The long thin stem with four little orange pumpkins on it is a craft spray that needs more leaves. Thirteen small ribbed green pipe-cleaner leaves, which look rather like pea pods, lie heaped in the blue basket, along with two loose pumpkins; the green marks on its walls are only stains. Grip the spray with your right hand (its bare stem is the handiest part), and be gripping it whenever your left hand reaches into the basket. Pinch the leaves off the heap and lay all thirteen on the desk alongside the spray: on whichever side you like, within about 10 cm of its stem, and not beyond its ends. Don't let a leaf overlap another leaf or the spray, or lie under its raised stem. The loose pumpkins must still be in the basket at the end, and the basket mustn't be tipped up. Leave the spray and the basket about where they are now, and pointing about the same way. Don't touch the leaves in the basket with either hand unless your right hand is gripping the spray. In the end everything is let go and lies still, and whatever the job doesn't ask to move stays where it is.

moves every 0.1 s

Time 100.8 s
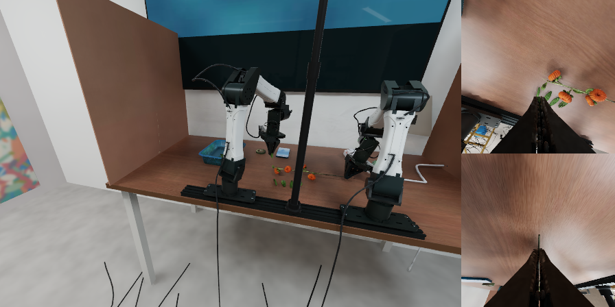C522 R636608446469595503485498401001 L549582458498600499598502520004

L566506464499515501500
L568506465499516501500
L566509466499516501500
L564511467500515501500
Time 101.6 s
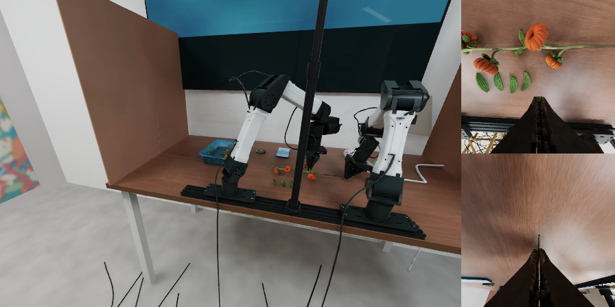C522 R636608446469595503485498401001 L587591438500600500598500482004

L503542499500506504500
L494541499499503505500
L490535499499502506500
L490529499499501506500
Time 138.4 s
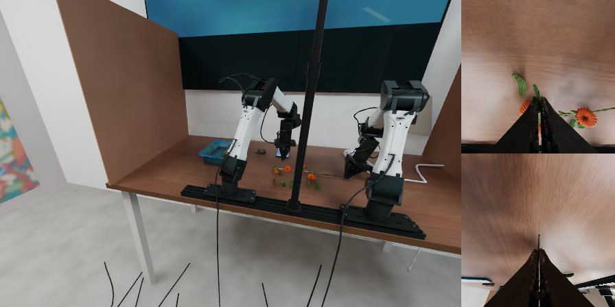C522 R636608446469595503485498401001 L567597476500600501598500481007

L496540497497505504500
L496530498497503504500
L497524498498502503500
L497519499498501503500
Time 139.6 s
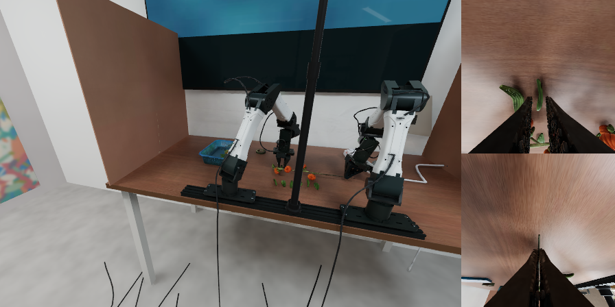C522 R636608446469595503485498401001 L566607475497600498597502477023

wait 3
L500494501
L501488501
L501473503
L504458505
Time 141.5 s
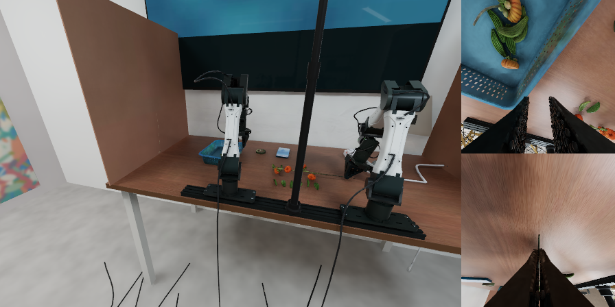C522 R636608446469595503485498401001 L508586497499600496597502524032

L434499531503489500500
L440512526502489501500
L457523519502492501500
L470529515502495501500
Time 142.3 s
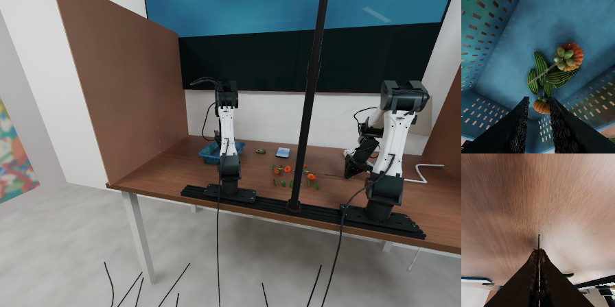C522 R636608446469595503485498401001 L489601507499600498594502535032

L493510496
L493505497
L493503497
L493502497
L492502497
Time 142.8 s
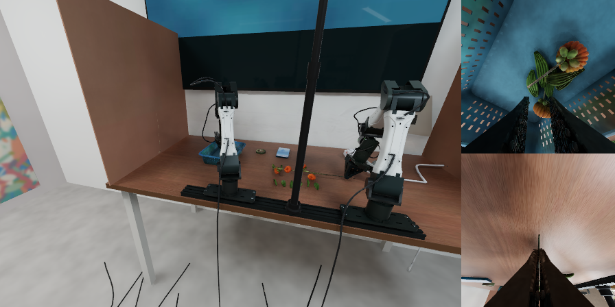C522 R636608446469595503485498401001 L489602507499600498594502535032

L492502497
L494501498
L496501499
hold
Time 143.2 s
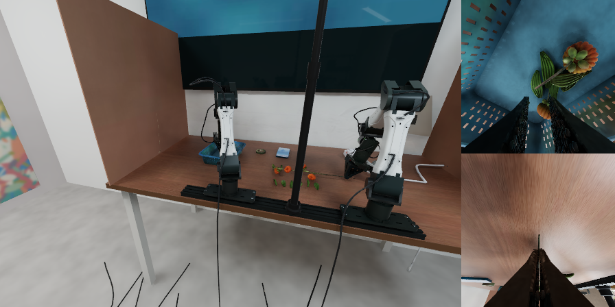C522 R636608446469595503485498401001 L487603506499600497593502536032

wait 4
L498504499
L495508497
L495509497
L498509497
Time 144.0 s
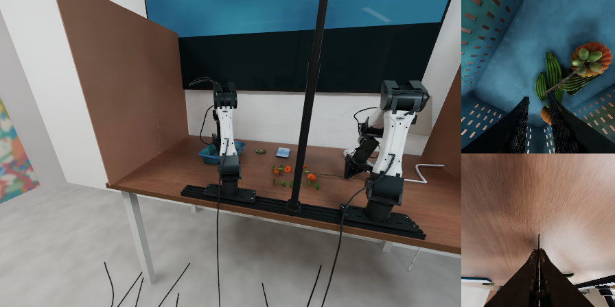C522 R636608446469595503485498401001 L486605505498600498593502537032

L500508499
L501509499
L501509499
L501509499
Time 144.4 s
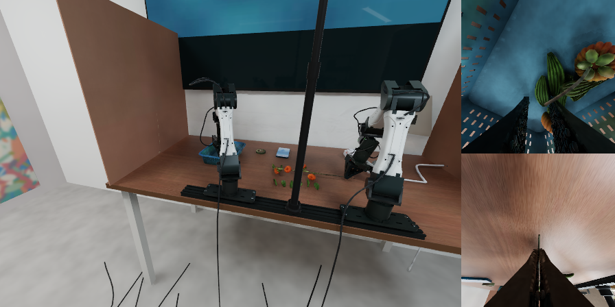C522 R636608446469595503485498401001 L486607505498600498593502537032

L501506499
L501503499
hold
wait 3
L501501500500500500495
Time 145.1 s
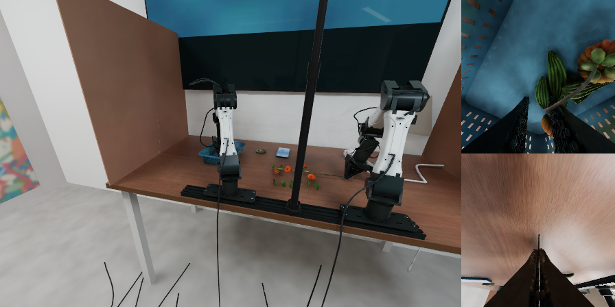C522 R636608446469595503485498401001 L486608505499600498593502537031

L501501500500500500495
L501501500500500500494
L501501500500500500494
L501501500500500500494
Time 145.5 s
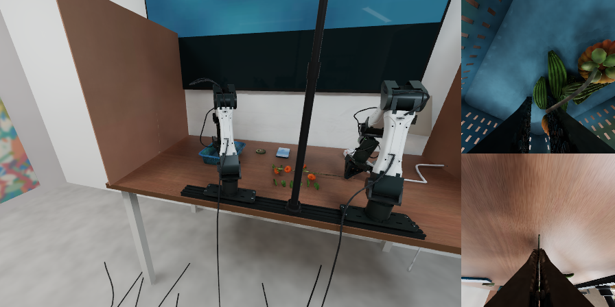C522 R636608446469595503485498401001 L486609505499600498593502537023

L501501500500500500494
L500497501500500500494
L501492503500500499494
L501484503500500499494
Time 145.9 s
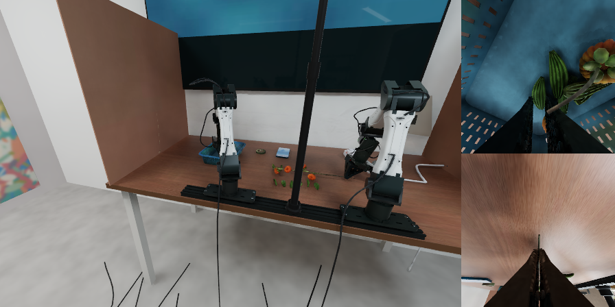C522 R636608446469595503485498401001 L486609504498600496593503537018

L501475506501500499495
L500463510504505499507
L500453512505510499500
L502442509506519499500
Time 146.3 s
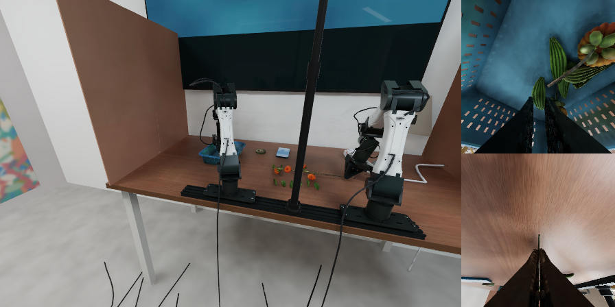C522 R636608446469595503485498401001 L486603502499599490595504531018

L504432510509526499500
L514433501511531499500
L524439493511534498500
L528454486508531499500
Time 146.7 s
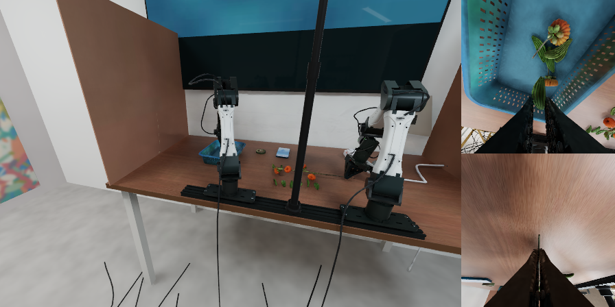C522 R636608446469595503485498401001 L489587500498600495600503505018

L530471480505528499500
L520483485503518499500
L511486492503511499500
L506486499504505499500
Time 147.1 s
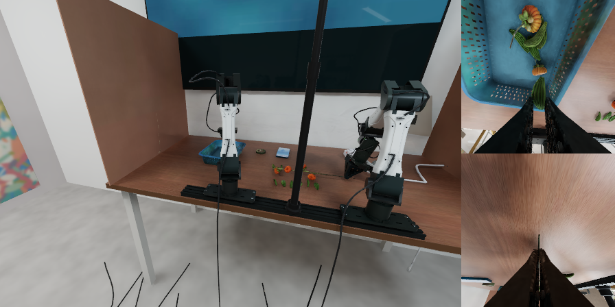C522 R636608446469595503485498401001 L494585496497600495599502487018

L505485500504503499500
L505485500504502499500
L505485500504502499500
L505487500504502499500
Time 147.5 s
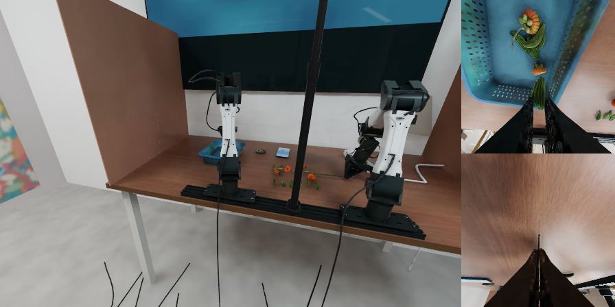C522 R636608446469595503485498401001 L495583496497600498599502485018

L504492500
L502497500
hold
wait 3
L512501496
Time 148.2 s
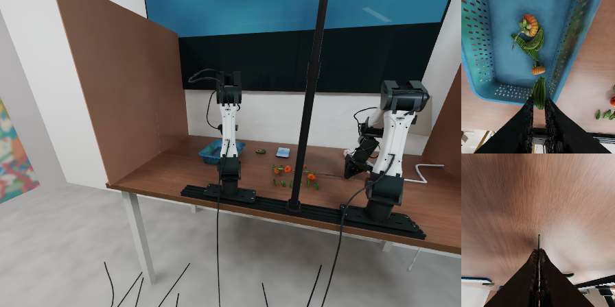C522 R636608446469595503485498401001 L495581496497600500599503484018

L523502493
L542502487
L552501484
L562500481501497499500
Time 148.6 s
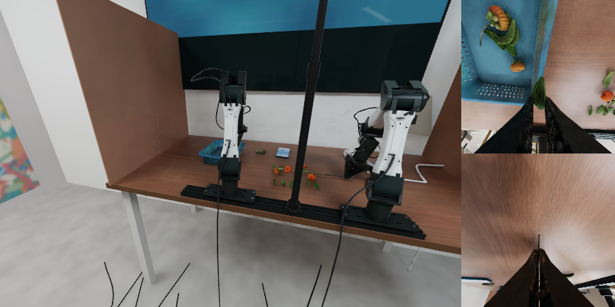C522 R636608446469595503485498401001 L510582490497600497598503478018

L567501480502495499500
L570502479501494499500
L570502478501493499500
L569503479501492499500
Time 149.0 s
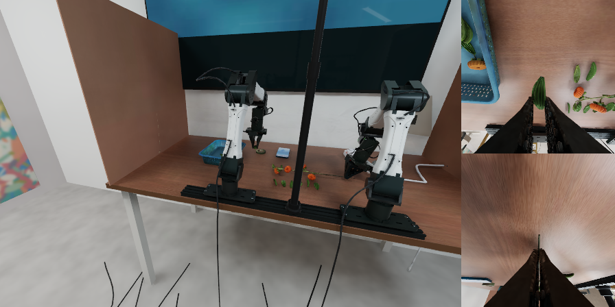C522 R636608446469595503485498401001 L534583482496600498597503475018

L570503481501492499500
L572504484501492499500
L573506485500492499500
L567515486500492499500
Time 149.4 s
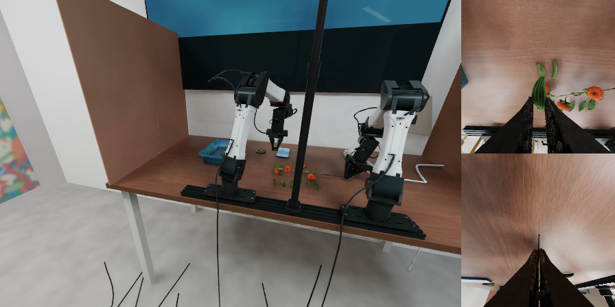C522 R636608446469595503485498401001 L558583475497600500596503474018

L561523487499492500500
L545535492499492500500
L534544497500493500500
L517546501499494500500
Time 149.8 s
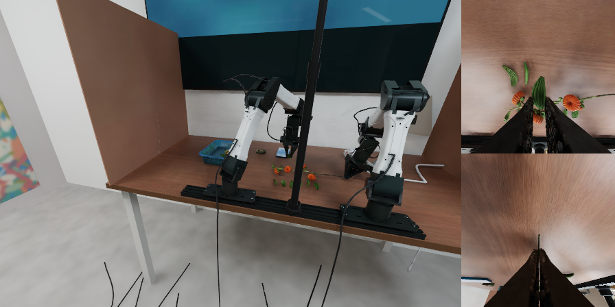C522 R636608446469595503485498401001 L574592471500600501597501476018

L505548499498495502500
L497545497497496504500
L496540497497497504500
L496531498498498503500
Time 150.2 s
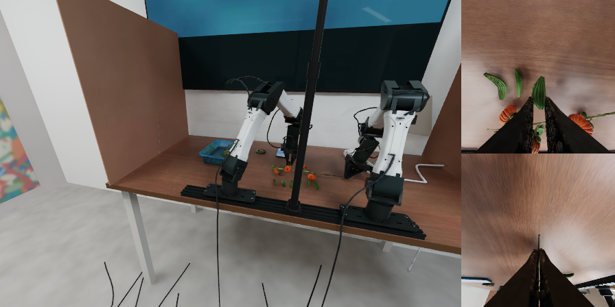C522 R636608446469595503485498401001 L575602471500600501598501478018

L497526498498498503500
L497520498498498503500
L497518498498498503500
L497516498498498503500
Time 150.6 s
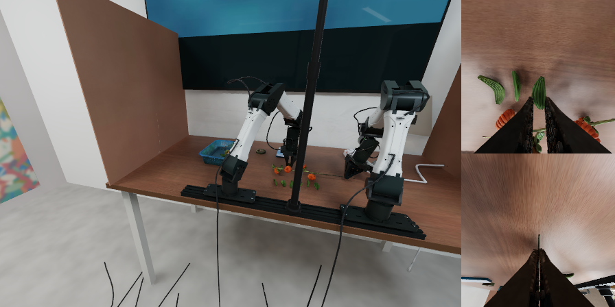C522 R636608446469595503485498401001 L575604471499600501598501478018

L497516498498498503500
L498516498498498503514
L498516498498498503511
L498513498498499502505
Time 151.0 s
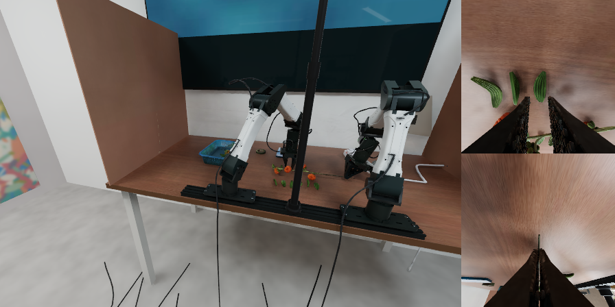C522 R636608446469595503485498401001 L574607471497600499598502479029

L498506500
L499502500
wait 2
L499495501
L500489501
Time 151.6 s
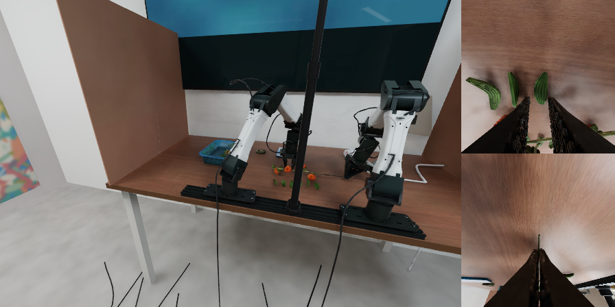C522 R636608446469595503485498401001 L574608470497600499598503479029

L500475501
L502461503
L500441512504494495500
L495427519507489492500
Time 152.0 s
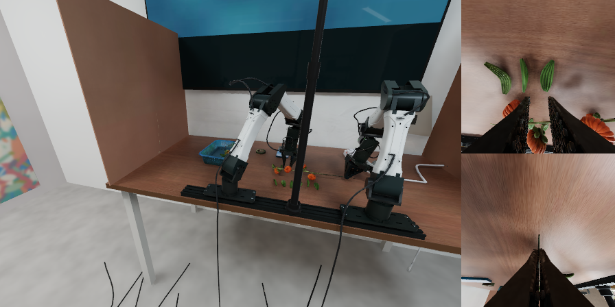C522 R636608446469595503485498401001 L571601468491599494598508481029

L475432529509484489500
L456444540510481488500
L437464541507480491500
L430481536504481493500
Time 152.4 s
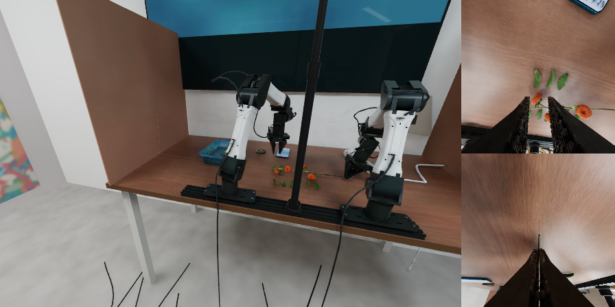C522 R636608446469595503485498401001 L555588480500600500600500503029

L430488534504483494500
L431487533504485493500
L432485533505486493500
L432485533506487492500
